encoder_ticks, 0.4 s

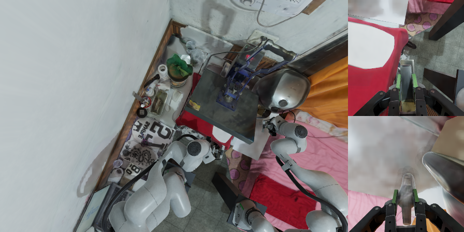R joints 158 -38 -141 -106 -35 137 -75, 647 -163 61, 9 0 -100, 93 37 9, 34. L joints -42 -49 45 -168 12 136 66, 328 208 198, 8 -41 -91, -98 -20 0, 24. Camera 377 489 1319, 3 2 -100, 41 -91 0
3840,1616,438,847,1645,3606,1198,34,1575,1486,2558,142,2189,3592,2795,24

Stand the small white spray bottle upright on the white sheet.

3886,1573,440,917,1486,3491,1277,0,1575,1486,2558,142,2189,3592,2795,0
